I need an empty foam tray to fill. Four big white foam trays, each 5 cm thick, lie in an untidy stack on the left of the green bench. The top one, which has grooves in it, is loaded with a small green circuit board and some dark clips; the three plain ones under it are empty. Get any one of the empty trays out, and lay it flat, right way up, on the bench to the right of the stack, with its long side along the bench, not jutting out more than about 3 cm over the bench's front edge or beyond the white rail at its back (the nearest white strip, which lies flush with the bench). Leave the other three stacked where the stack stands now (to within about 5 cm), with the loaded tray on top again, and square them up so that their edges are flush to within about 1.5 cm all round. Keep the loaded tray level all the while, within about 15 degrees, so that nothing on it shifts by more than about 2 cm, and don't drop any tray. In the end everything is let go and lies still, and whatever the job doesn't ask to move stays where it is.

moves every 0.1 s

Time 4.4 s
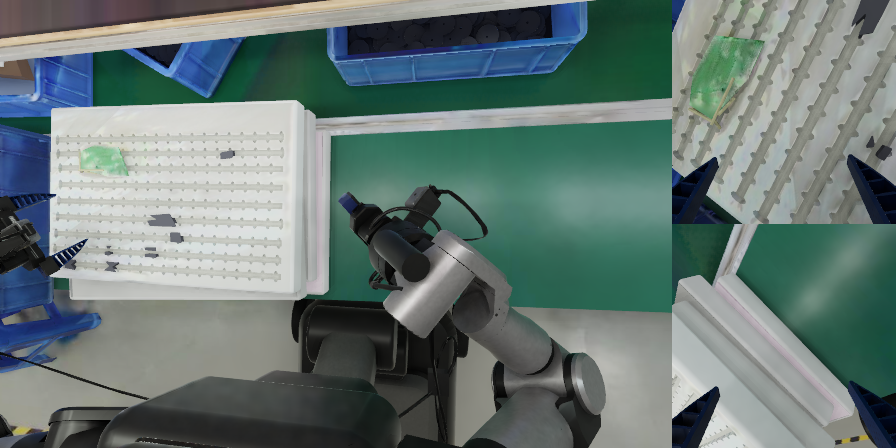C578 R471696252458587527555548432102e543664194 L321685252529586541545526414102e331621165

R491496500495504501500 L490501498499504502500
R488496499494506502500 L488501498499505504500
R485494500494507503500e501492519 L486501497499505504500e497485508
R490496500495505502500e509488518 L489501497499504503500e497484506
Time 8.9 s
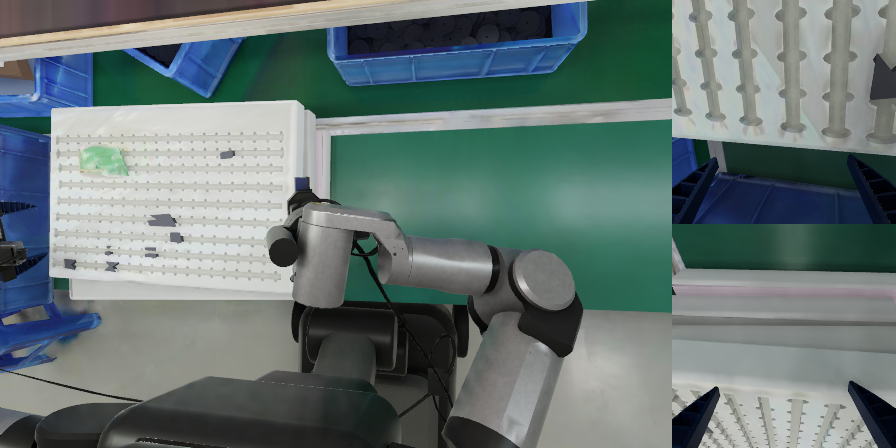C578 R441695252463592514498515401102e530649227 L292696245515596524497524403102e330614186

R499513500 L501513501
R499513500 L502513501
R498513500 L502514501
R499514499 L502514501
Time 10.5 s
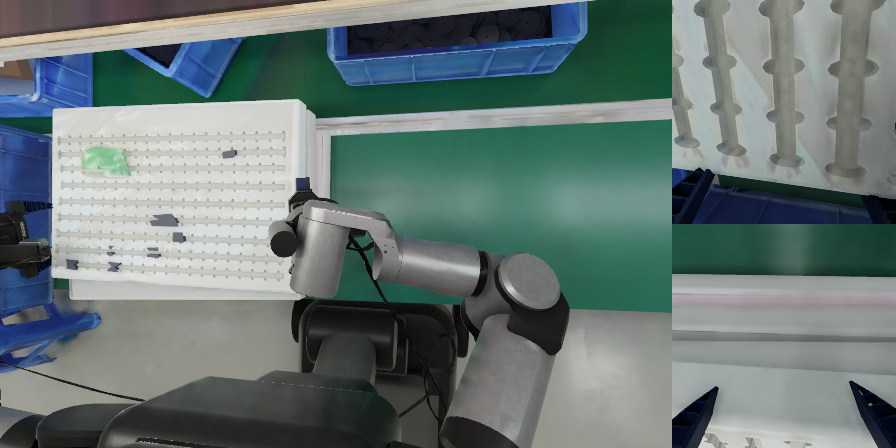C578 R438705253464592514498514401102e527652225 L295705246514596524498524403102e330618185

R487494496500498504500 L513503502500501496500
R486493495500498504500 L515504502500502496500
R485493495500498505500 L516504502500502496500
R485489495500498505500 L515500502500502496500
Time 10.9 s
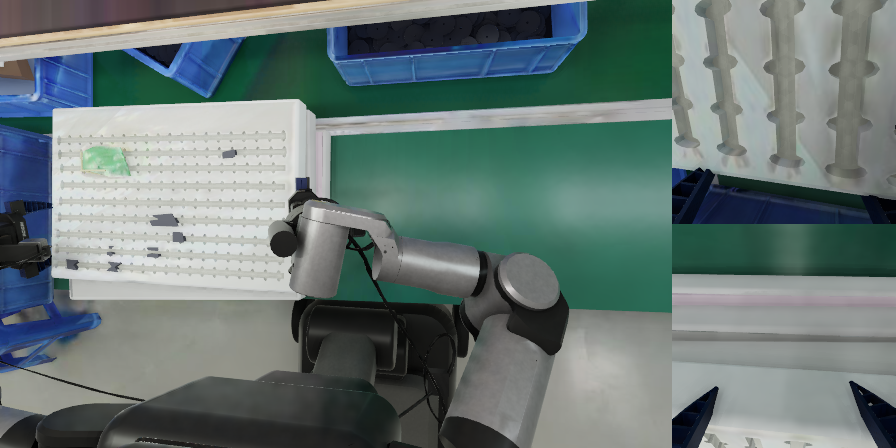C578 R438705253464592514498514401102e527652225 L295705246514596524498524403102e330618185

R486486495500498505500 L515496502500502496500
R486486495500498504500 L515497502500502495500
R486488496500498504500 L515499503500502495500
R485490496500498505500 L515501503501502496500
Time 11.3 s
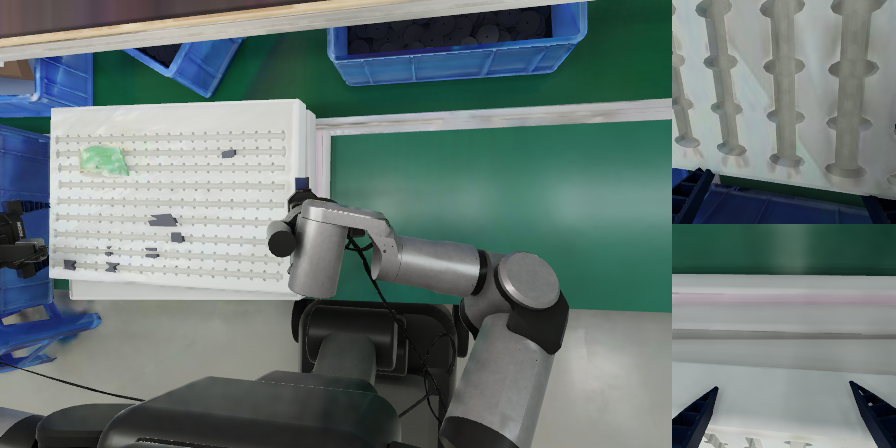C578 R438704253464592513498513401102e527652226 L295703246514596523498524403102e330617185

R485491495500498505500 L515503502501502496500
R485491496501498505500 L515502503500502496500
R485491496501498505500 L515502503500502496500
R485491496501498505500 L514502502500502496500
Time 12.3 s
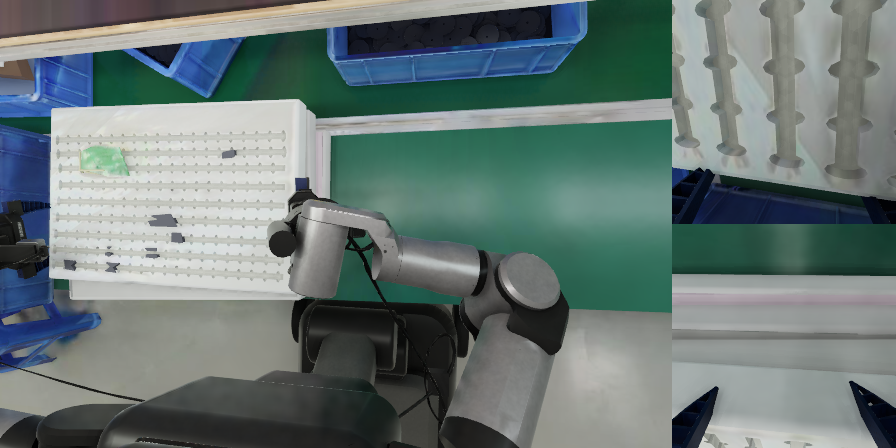C578 R438704253464592513498513401102e527652225 L295703246514596524498524403102e330617184

R485491488500497505500 L514502490500501496500
R485491486500497505500 L514502487500500496500
R485491486500497504500 L515501487500500496500
R485491486501497504500 L515501487500501496500
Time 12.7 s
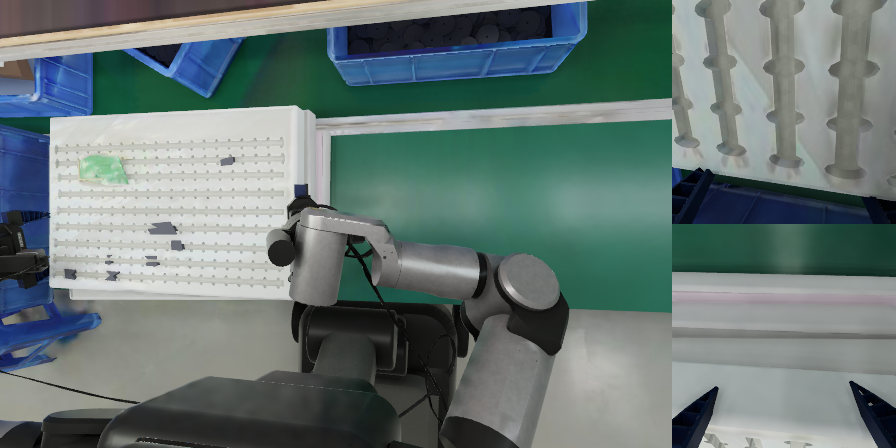C578 R438704249464592513499513401102e527653225 L295703240513596524499524403102e329613179

R485491487501497505500 L514501489500501496500
R485491487500497505500 L513502488500500496500
R485491486500497505500 L514501487500500496500
R485491485500497505500 L514501487500500496500
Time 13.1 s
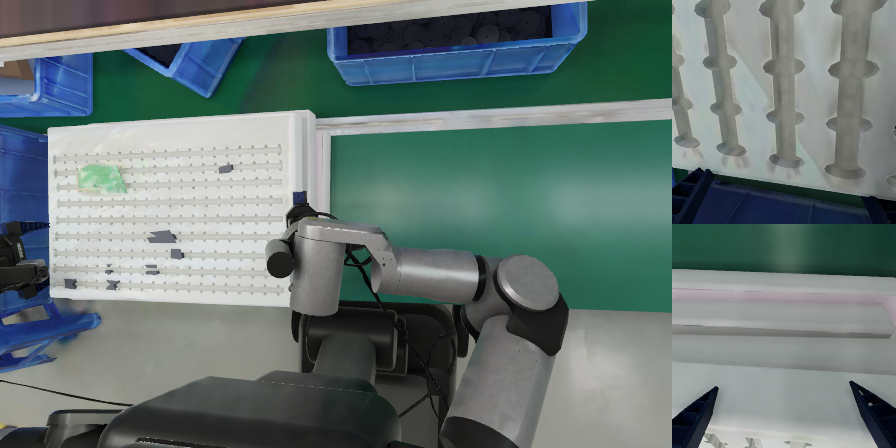C578 R437704246463592512501513401102e528653224 L295703234513596524501524403102e329610175

R485491485500497505500 L514501487500500496500
R486491486500497505500 L514501487500500496500
R485491487500498505500 L513500490500501496500
R486492487500498505500 L514500490500501496500
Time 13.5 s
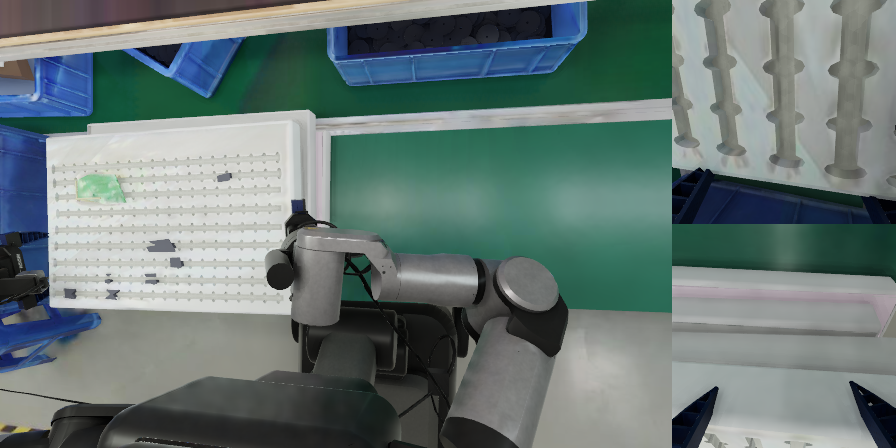C578 R437704242463592512502513401102e528654223 L295703229513596524502524403102e329607171

R486492486500497505500 L514501488500500496500
R486492486500497504500 L514502486500500496500e502501484
R486491486501497504500 L514501487500500496500e502502484
R486491485500497505500e495507495 L514500487500500496500
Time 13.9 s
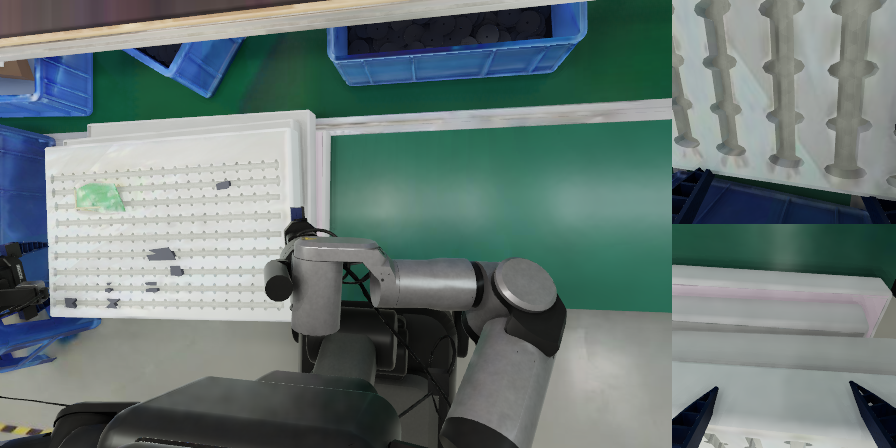C578 R437704239463592511503513401102e527655223 L295703223512596524503524403102e330607167

R486491487500497505500e495506495 L513500489500500496500
R488495492500498504500 L510503494500500497500
R491498496500499503500 L508505500
R497499497 L502504501500501498500
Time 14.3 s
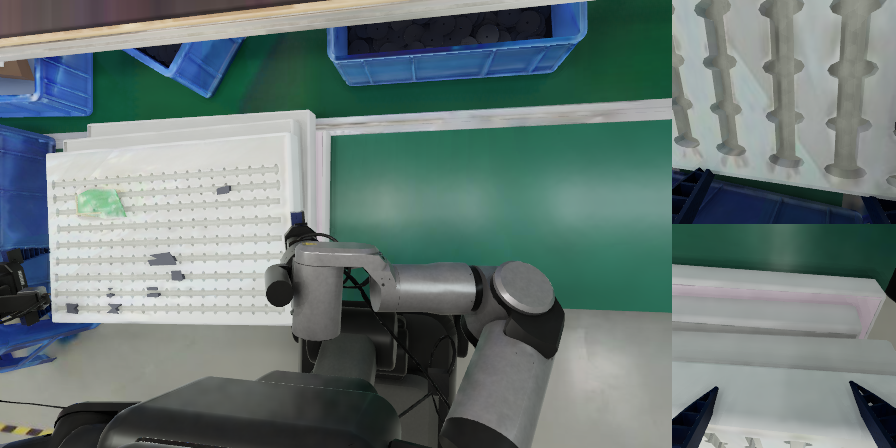C578 R437705237463592511504513401102e528656221 L295704221513596524504524403102e330607165

R502498499500500502500 L497502501501501499500
R508499500 L492501500
R509500501 L491500499500499501500
R505505502501500499500 L495505504
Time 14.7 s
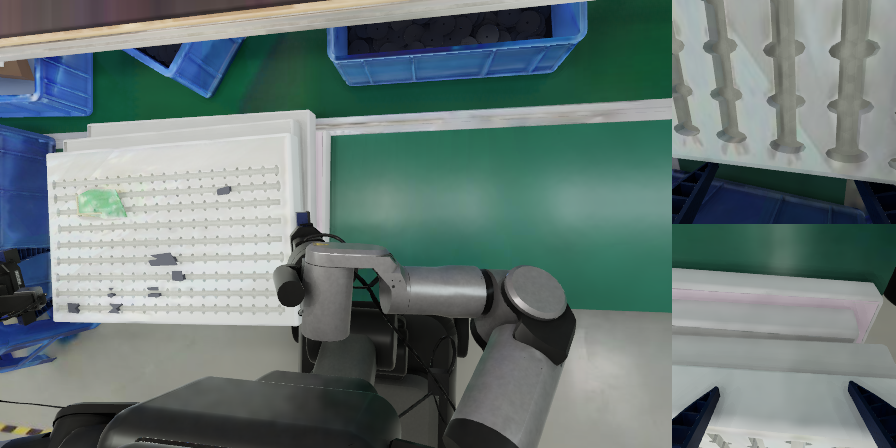C578 R439705237462592511504514401102e531656220 L293705221513596524503524403102e330610167

R500508502 L499509508498500500500
R499511501 L499510511
R499511501 L499510512498500499500
R500512501500500499500 L500511510
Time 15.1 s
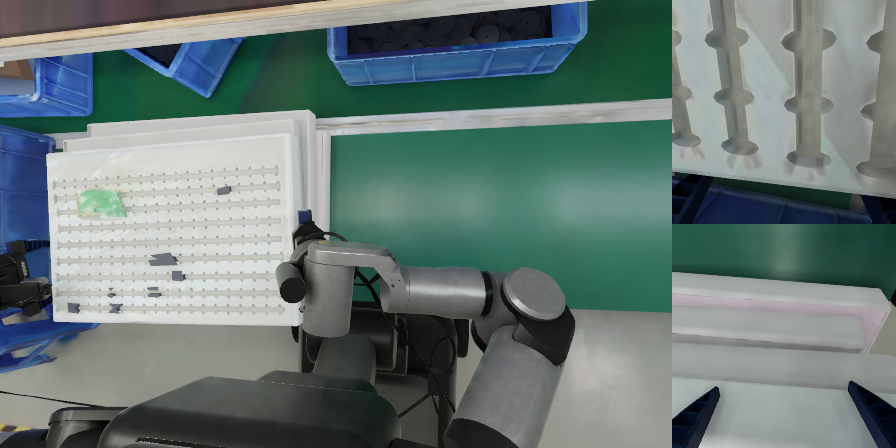C578 R439709238462592512504514401102e531657219 L292709225513597522503521402102e329614172

R500512501 L500511511499500500500
R499509500501500499500 L500509508499500500500
R499508500 L501509509498499499500
R499510500 L501511509
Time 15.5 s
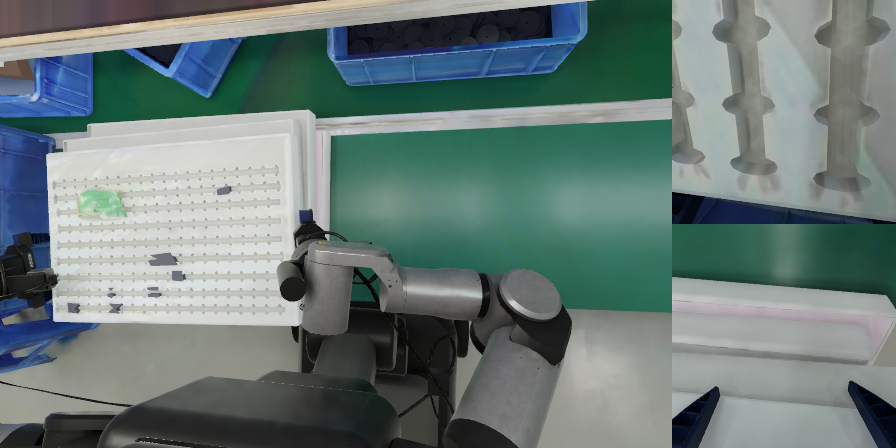C578 R439712239463592513504515401102e530658218 L292713228513597519504519402102e330619177

R500512501500500499500 L501511511499500499500
R500512501 L501511510498500499500
R498510500 L501511511
R499510500501500499500 L501510511499500500500
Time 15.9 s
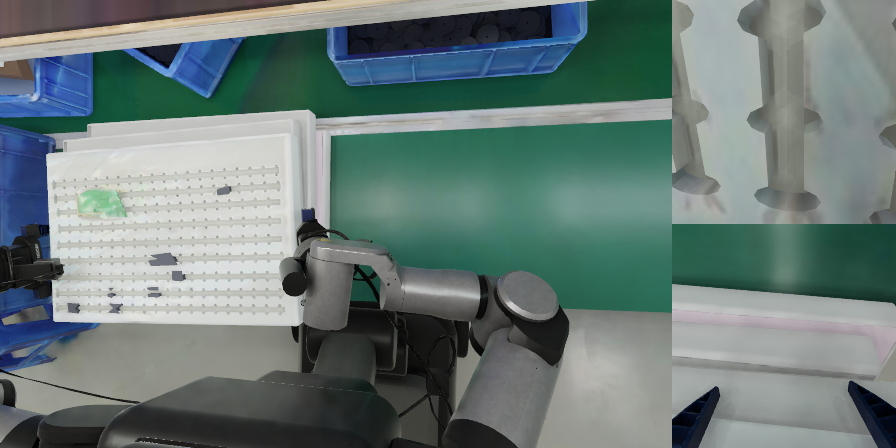C578 R439717239464593513504516401102e530658217 L292717232514598517504517402102e331624183

R499509500 L501509509
R499505499 L501506506
R496502500 L505503502
R492500499 L508501500
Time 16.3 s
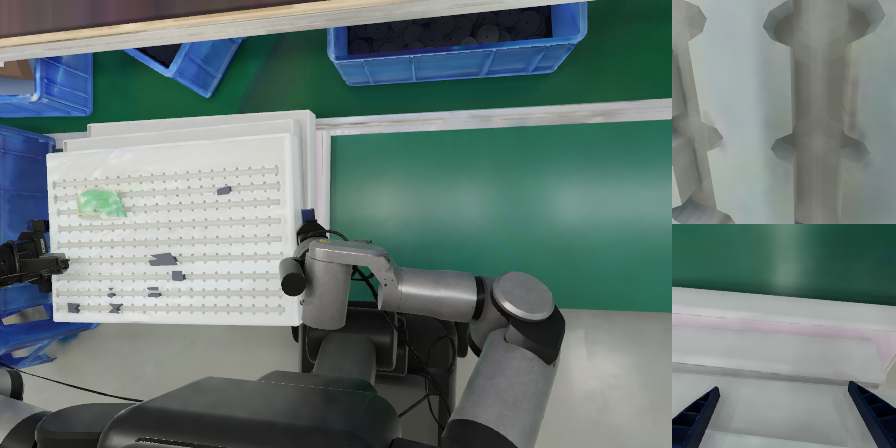C578 R438718239465593514504516401102e529659217 L293719234514598517504516401102e331626185

R491500499e490505497 L508500500
R494500500e493505497 L506501499
R495499499 L507502500499500498500
R493496498500499502500 L508502500499500497500
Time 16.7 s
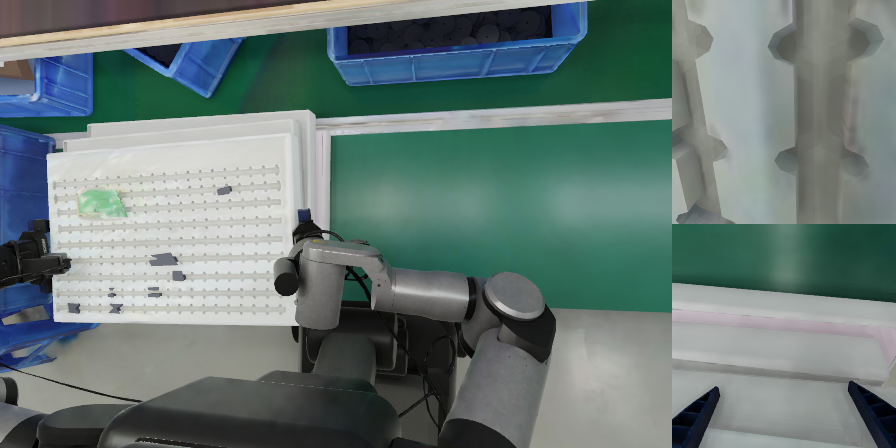C578 R436719239466593514504516401102e526660216 L294718234513598516504516401102e331624183

R491495498500499503500 L510503501500501497500
R490495497500499503500 L511503501500501497500
R488494497500499504500 L513504502500501496500
R487493496500498504500 L514504502500501496500
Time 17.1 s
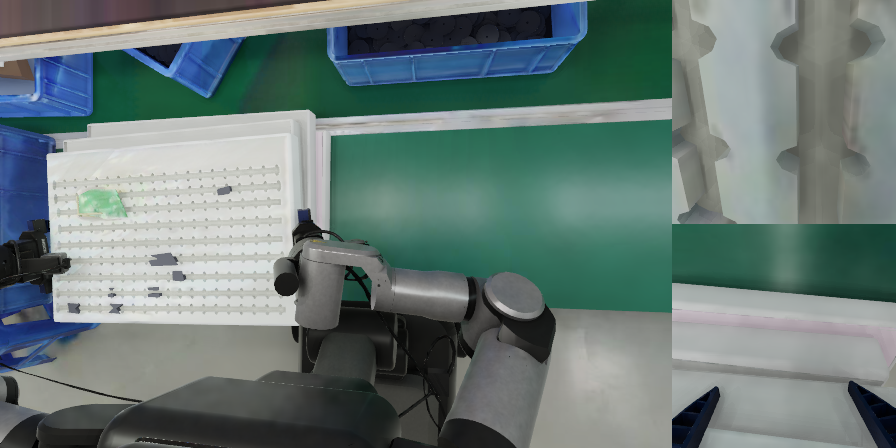C578 R436719239466593514504516401102e526660216 L294718234513598516504516401102e331625183

R485492496500498505500 L516504502500501495500
R484492495500498505500 L517505502500501495500
R483491495500498506500 L519505503500501495500
R482491494500498506500 L519505503500501494500
R482487494500498506500 L519502503500501494500
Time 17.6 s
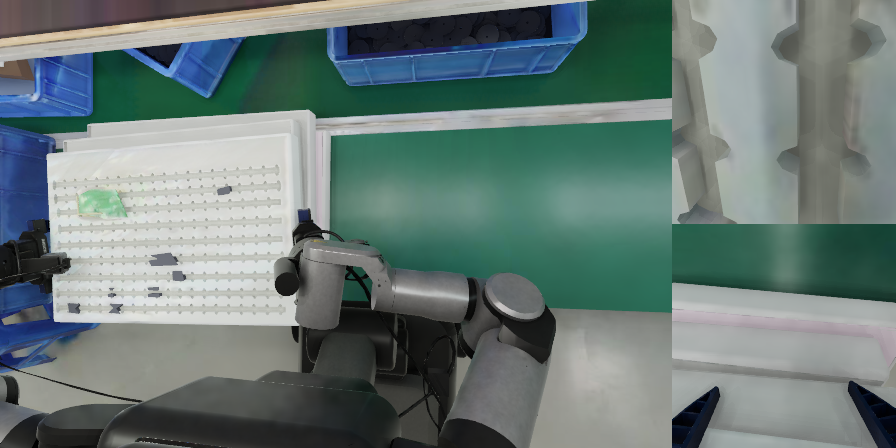C578 R436719239466593514504516401102e526661216 L294718234513598516504516401102e331625183

R482484495500498506500 L519498503500501494500
R482484495500498505500 L519499503500501495500
R482486496500498506500 L518500504501501495500
R481487496500498506500 L517502504501501495500
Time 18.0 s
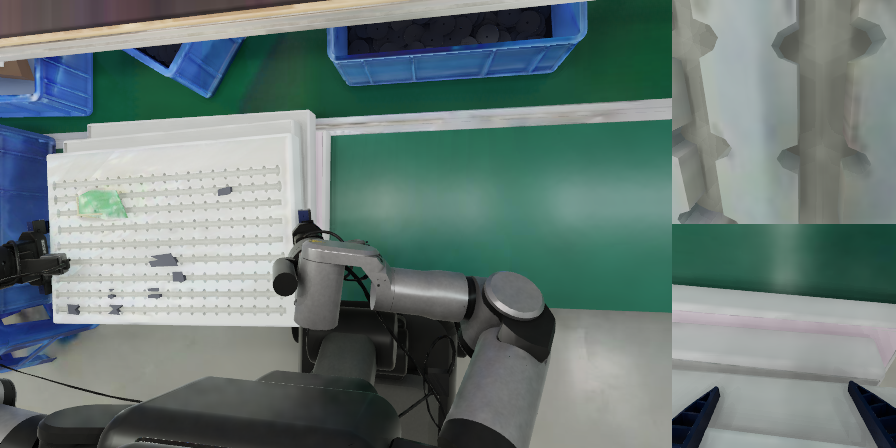C578 R437718239467593513504516401102e526660217 L294718234513598515504515401102e331624183

R480487496500498507500 L517502504501502495500
R481487496500498507500 L517502505501502495500
R481487496500498507500 L517502505501501495500
R481487496501498506500 L517502505501501495500
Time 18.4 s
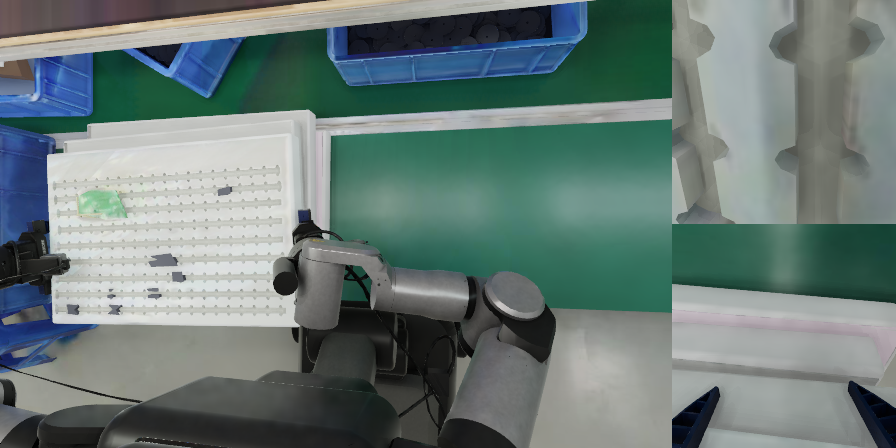C578 R437718239467593513504515401102e526660217 L294718234513598516504515401102e331624182

R481488496501498506500 L517502505501501495500
R481488496501498506500 L517501505501501495500
R480488496500498507500 L517502504501501495500
R480488496500498507500 L517502504501501495500
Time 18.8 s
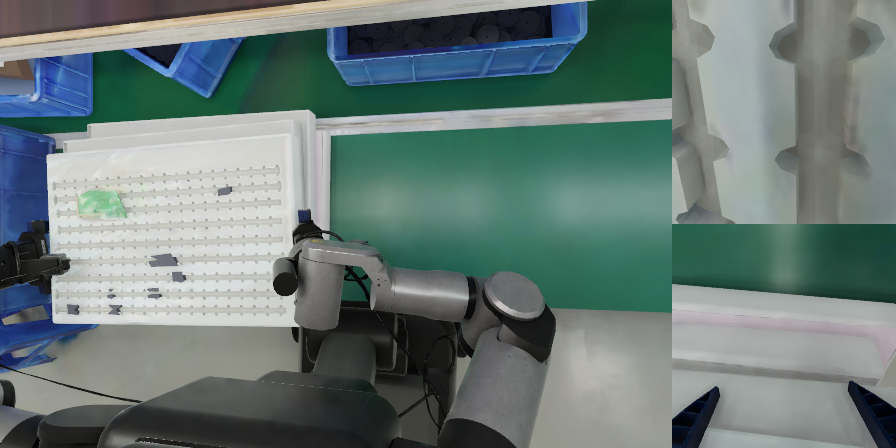C578 R437718239467593513504515401102e526660217 L294717233513598516504515401102e330623182

R480487496500498506500 L517502505501502495500
R490478497500498506500 L526491505501502495500
R499468497501497506500 L534480505501501495500
R501473498501497507500 L536486505501501495500
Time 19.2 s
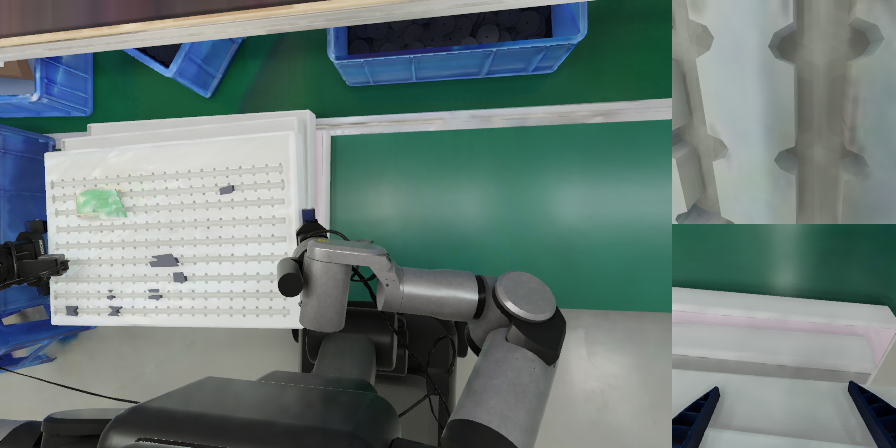C578 R441714239467593513504515401102e530659217 L298713234513598516504516401102e329617178

R498483497501498506500 L533497504500501494500
R497489496500498506500 L532501503500501494500
R497488497500498506500 L532500505500501495500
R497489498500498506500 L532500505500501495500
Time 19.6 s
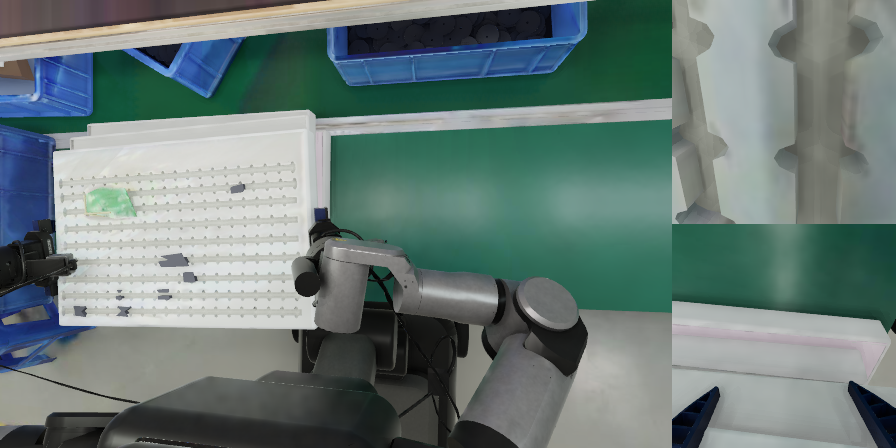C578 R447713240467594513504515401102e535657216 L305712234514598516504515401102e329613176

R495489497501498507500 L529500505501501495500
R495489498501498507500 L529500505501501495500
R496489498500498506500 L530500504500501495500
R497489498500498506500e509501492 L531500504500501495500
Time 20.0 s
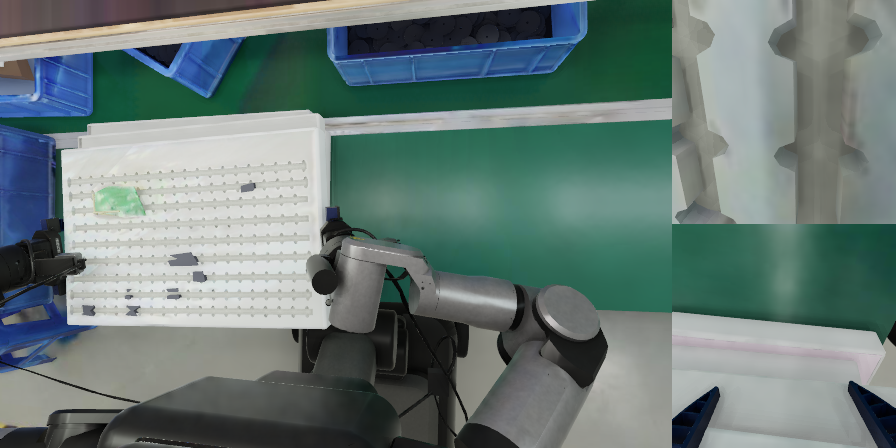C578 R453713240467593513504515401102e541655214 L310712235514598516504515401102e329609176

R497489498501498506500e510501491 L531499505500501495500
R497490497500498506500 L532499504500501495500
R495490498501497506500 L529500504500501495500
R495489498501498506500 L529500503500501495500e500499496
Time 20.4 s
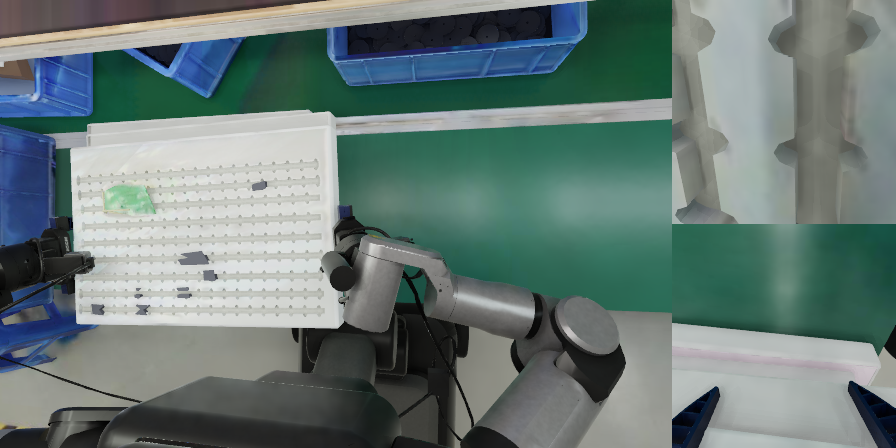C578 R458713241467593513504515401102e546654211 L316712236515598515504515401102e329607176

R496489498501498507500 L530499504501501496500
R497489498500498507500 L530499504501501496500
R497490497500498506500 L530499503500501496500
R496490498500498506500 L530499504500501496500
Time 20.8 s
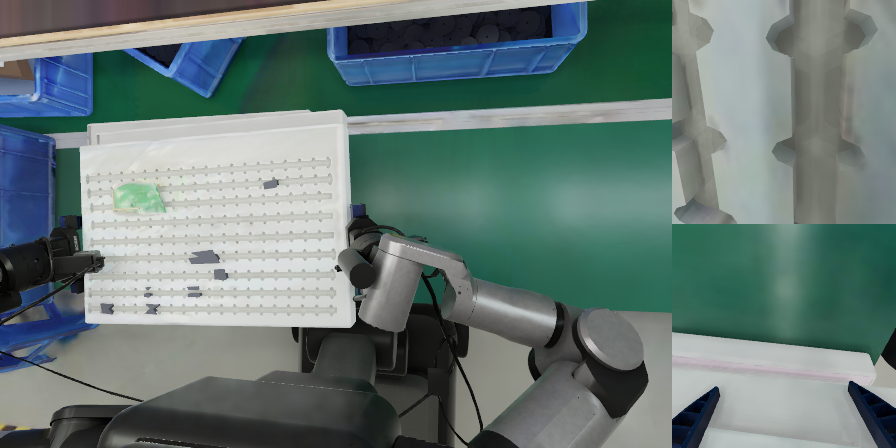C578 R464713241467593513504515401102e551651208 L322712236516597516504516401102e329605175

R494490497500498506500 L528499503500501496500
R494490497501498506500 L527499503500501496500
R495490497501498507500 L528499504500501496500
R496490498500498506500 L530499503500501496500
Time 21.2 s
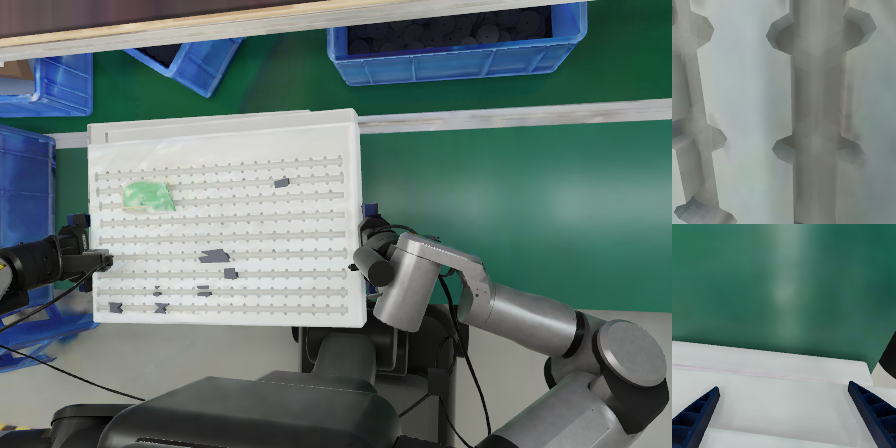C578 R470713242466593513504515401102e555649205 L327712237516597516504515401102e329602176

R497490498500498506500 L530499502500501496500
R496490498501498506500e508498490 L529498503500501497500
R494490498501498506500e506500491 L527498504500501497500
R494490498500498506500 L527499503500501496500e500502498
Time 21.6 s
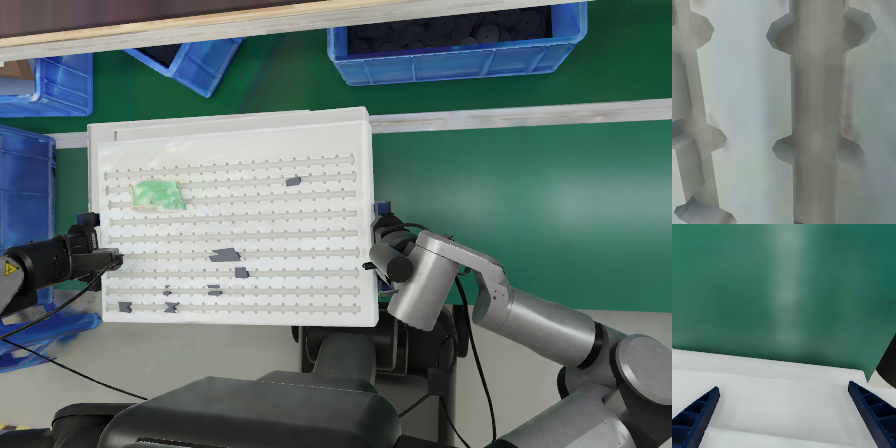C578 R475713242466593513504515401102e559646202 L333712238516597516504515401102e330600178

R495490498500498506500 L528499503500501496500e500502498
R497491499501498506500 L530498504501501496500
R497491499501498506500 L530498505501501496500
R497491498500498506500 L530498503500501496500
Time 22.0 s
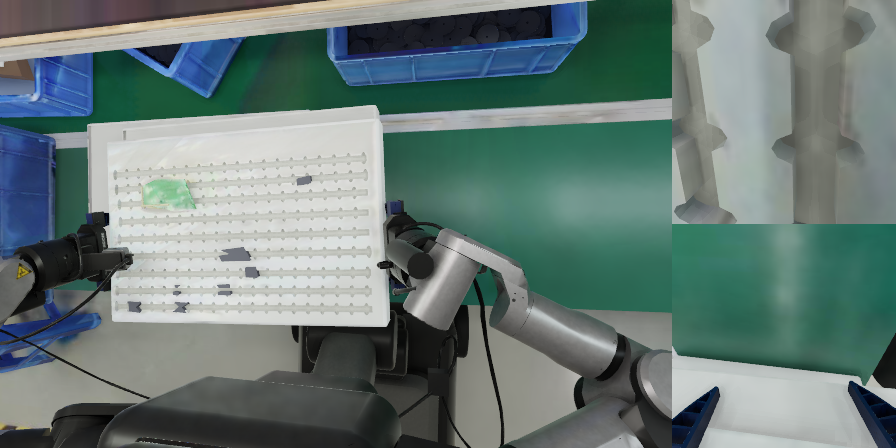C578 R481713243466593513504515401102e563643199 L338712238517597515504515401102e330599179

R495492498501498506500 L528497504501501497500
R495492499501498506500 L528497505501501497500
R496492498500498506500 L529498504501501496500
R496492499500499506500 L530497505501501496500e500502501
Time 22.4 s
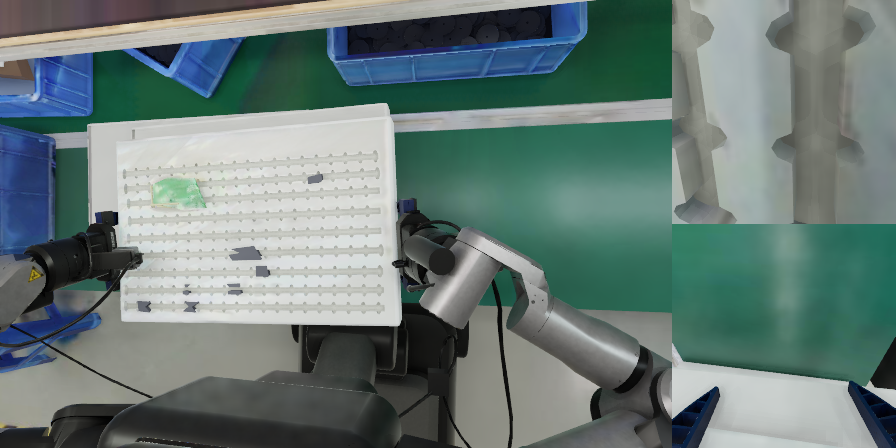C578 R486713243466593513504515401102e566639197 L344712238517597515504515401102e330598181

R496492498500499505500 L530497505501501496500
R497492498500499505500 L530497506501501496500
R496492499501499506500 L529497505502501496500
R496493499501499506500 L530497505502501496500
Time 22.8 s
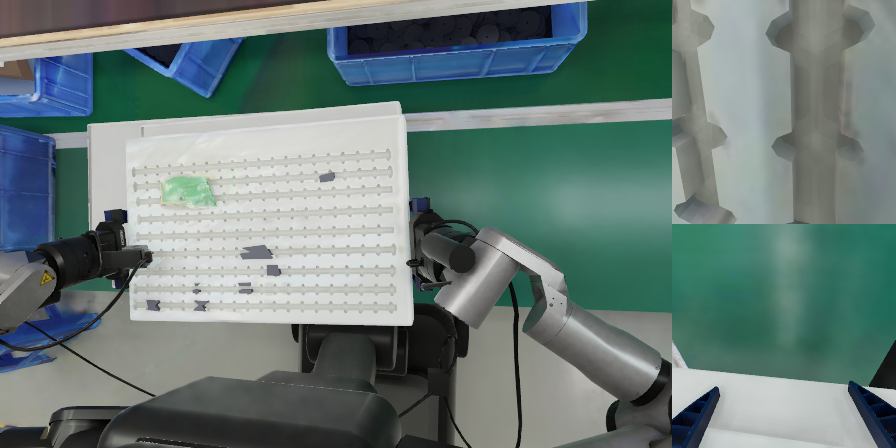C578 R492713244466593513504516401102e569635194 L349712239517597515504515401102e330599181

R496493497500499505500 L530497504501501496500
R497492498500499505500 L531497504501501495500
R497492498501499505500 L531497504502501495500
R497493498501499505500e504496491 L532497504502501496500
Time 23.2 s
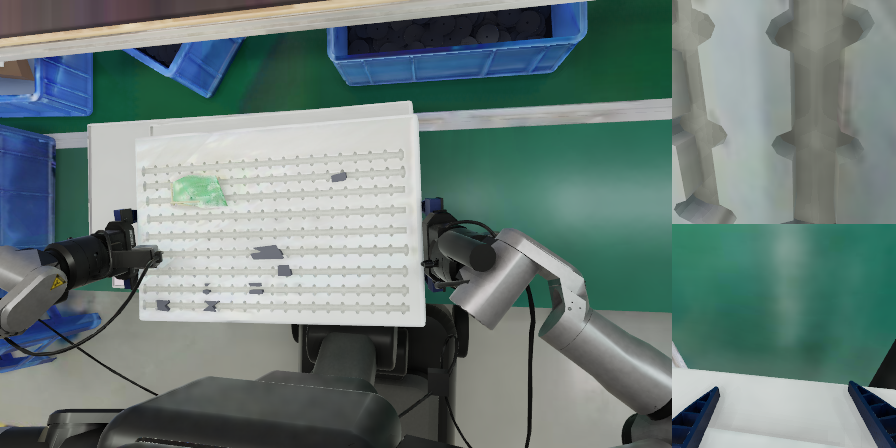C578 R498713244466593514504516401102e571631191 L355712239518597515504515401102e330601181

R497493497500499505500 L532497504501501496500
R492493498500499505500 L526496504501501495500
R492493499501499505500 L527496504502501495500
R494493498501499505500 L529496504502501495500
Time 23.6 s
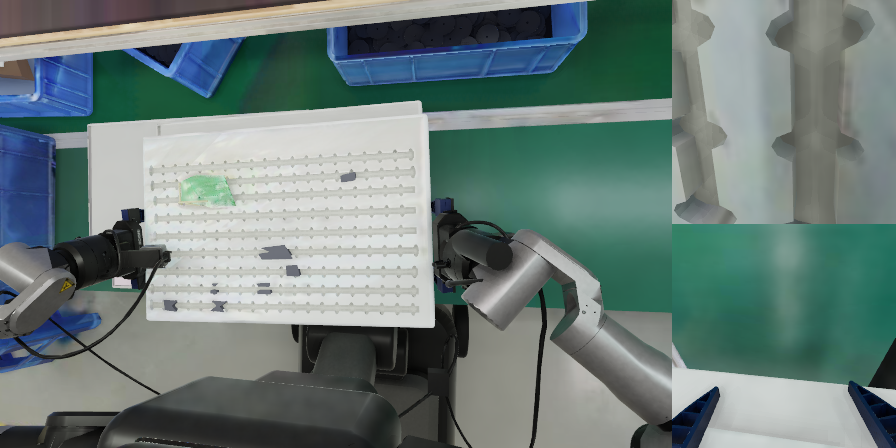C578 R502713243467593513503515401102e573629189 L359712240518597515503515401102e329603181

R498493498500499505500 L533496504502501495500
R497493498500499505500 L532497504502501495500
R498494498501500505500 L533496504502502495500
R498494498501500505500 L533496504502502495500
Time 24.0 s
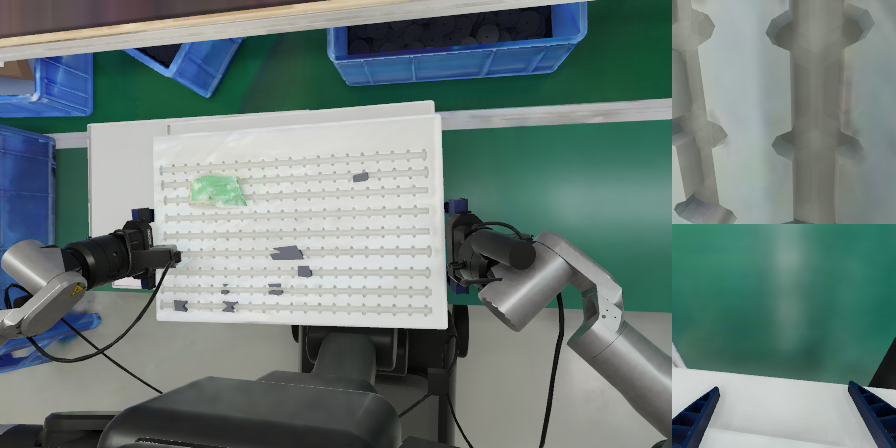C578 R508712243467593514503516401102e575624187 L365713240518597515503515401102e329607180

R493494498500499505500 L528496503502501495500
R493494499500499504500 L528496503501501495500
R495494499500500504500 L530495504501501495500
R498494500501500504500 L534495504502502494500
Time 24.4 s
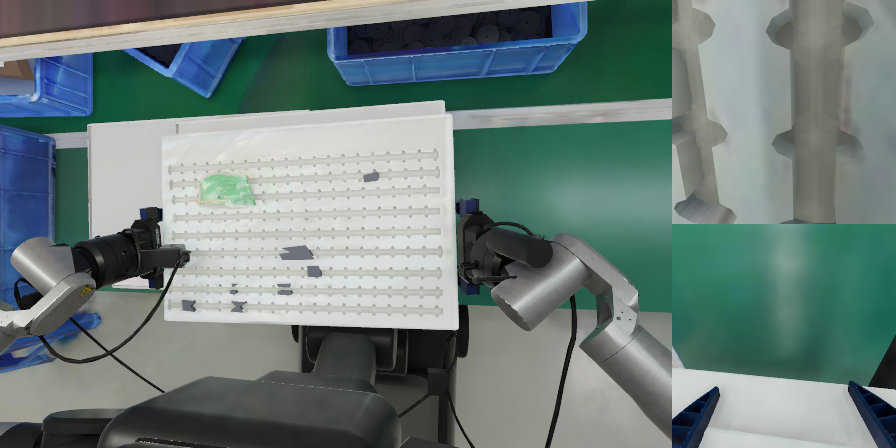C578 R512713243468594513503515401102e575621186 L370712240518597515503515401102e329611181

R498494499501499505500 L533496503502502494500
R498494499501499505500 L534496503502501494500
R499494499501500504500 L534495503502501495500
R493494499501500504500 L529495502501502495500
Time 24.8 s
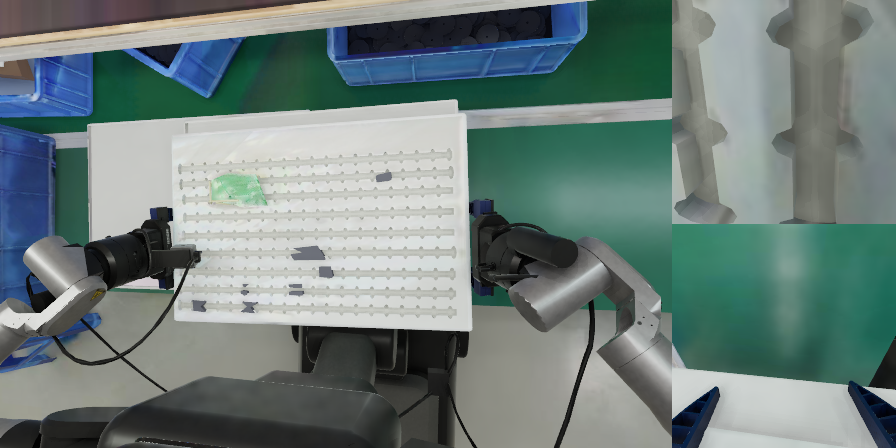C578 R518712243468594514502516401102e576617184 L375713240519597515502515401102e329615181

R493495499500500504500 L529495502501502494500
R495494500501499505500 L531495502501501494500
R499494500501500504500 L534495502502501494500
R500495499501500504500 L535495503502502494500
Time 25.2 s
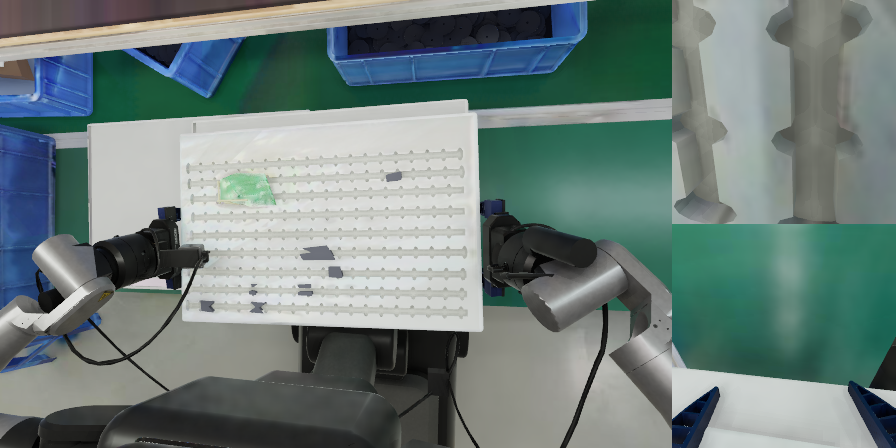C578 R522712243468594514502516401102e577614183 L380713240519597515503514401102e330619182

R499496499500500504500e501499494 L535495503502502494500e504521503
R500496500500500504500e501500495 L535495503502502494500
R493495499500500504500 L528494502502502494500
R493495498500500504500 L529494503502502494500
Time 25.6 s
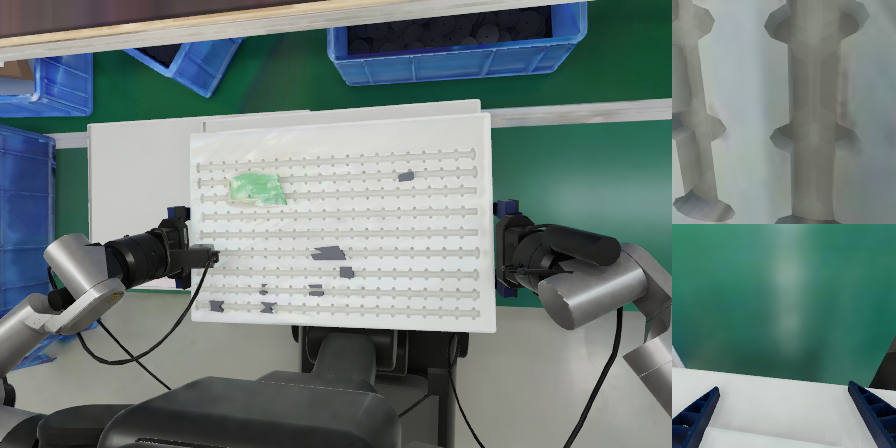C578 R527712243469594514502516401102e577612181 L385713241520597515502515401102e331624183

R496495499500500504500 L531494502501502495500
R500496499500500504500 L535494502501502494500
R500496500501500504500 L535494502502502494500
R500496500501500503500 L535495502502502494500
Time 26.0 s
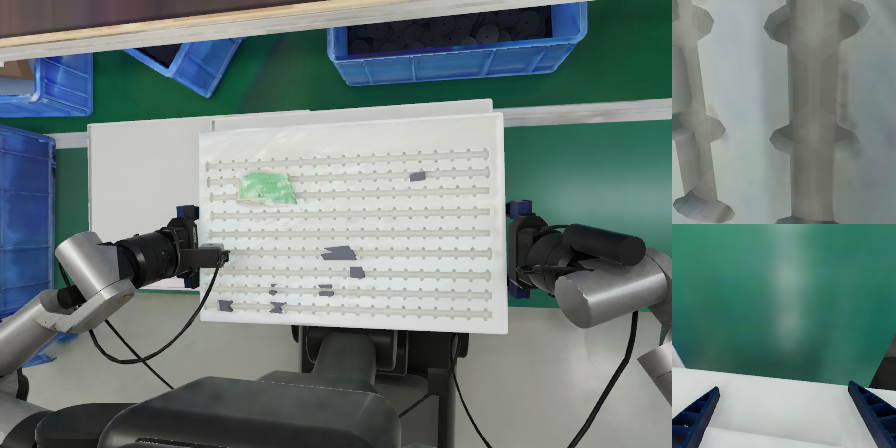C578 R533712242469594514502516401102e577610180 L390713241520597515502515401102e332629185

R500496499500500503500 L535495501501502494500
R494496499500500504500 L529494501501502494500
R494496499500500504500 L529494501501502494500
R497496499500500504500 L532494500501502494500
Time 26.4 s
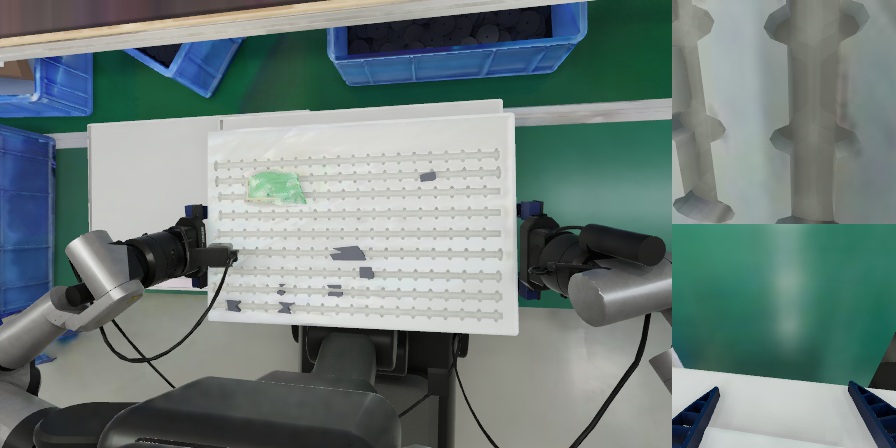C578 R537712242469594514501515401102e578608180 L395713241520597515501515401102e334633187

R501496500500500503500 L535494501501502494500
R500497500500500503500 L535494501501502494500
R500497499500500503500 L535494501501502494500
R500496499500500503500 L535494500501503493500
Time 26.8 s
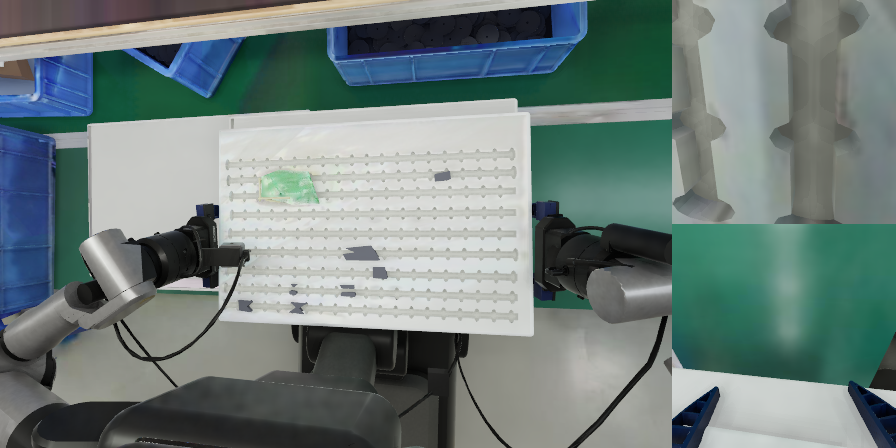C578 R543713242471594514501515401102e578607179 L401713242521597514501514401102e336637191

R500496499500500504500 L535494500502503493500e505505513
R500496499500500504500 L534494500502502494500e505504515
R500497499500500503500 L535493500501503494500
R500497499500500504500 L535493501501503494500
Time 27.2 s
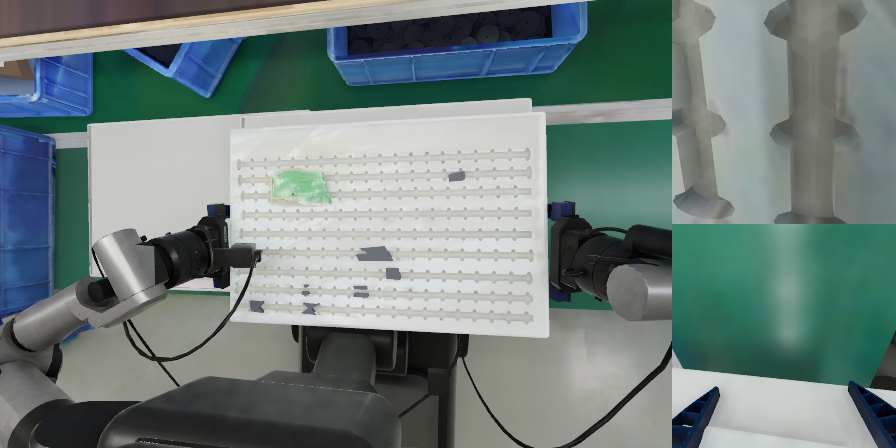C578 R549712242471595515501516401102e578607178 L407713242522597514501515401102e338639195

R500497499500500504500 L535494501501503494500
R499497499500500504500 L534494500501503494500e507504516
R498497497500500503500 L533494498501502494500e506501516
R498497496 L533494497502503494500
